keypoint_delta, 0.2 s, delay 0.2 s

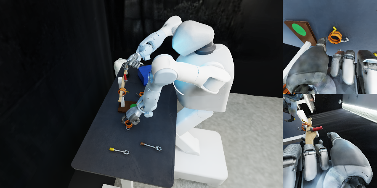R -87 640 993, -12 -1 -99, 54 -84 -6, 32, tips -54 -73 198, -50 -111 198, -27 -76 98, -7 -80 92, 11 -87 83. L -80 915 727, -11 98 13, -76 0 -64, 62, tips -56 61 200, -55 134 200, -22 76 100, -3 78 94, 16 85 83. Camera 973, 0 67 74, 100 0 0

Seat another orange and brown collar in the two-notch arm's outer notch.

R500500500497504500502496499t500500500i500501500 L500505501494501494505501503t500499500i499501500
